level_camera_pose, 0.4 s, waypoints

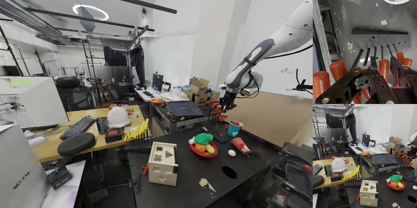R 542 321 722, -4 99 15, 23 16 -96, 25. Camera 564, 0 35 94, 100 -1 0
R636580431496599515523516404025

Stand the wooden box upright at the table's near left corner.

R634569427496599515523516404024
